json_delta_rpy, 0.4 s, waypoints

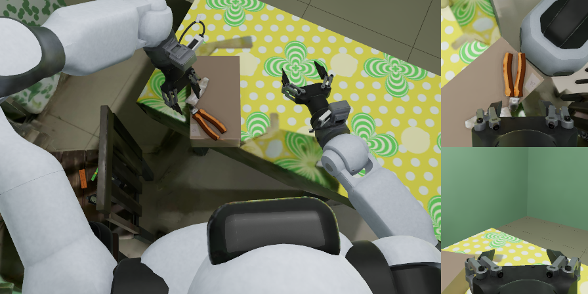R 544 -215 840, 96 15 -26, 15 -99 0, 89. L 474 82 806, -21 -19 -96, -69 72 1, 64. Camera 33 36 1736, 32 -3 -95, -8 -100 0

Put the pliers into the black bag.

{"right": {"position": {"x": 0.1, "y": -0.1, "z": 0.3}, "grip": 1.00}, "left": {"position": {"x": 1.3, "y": -19.0, "z": -4.6}, "rotation": {"roll": -1.0, "pitch": 0.1, "yaw": -3.7}}}
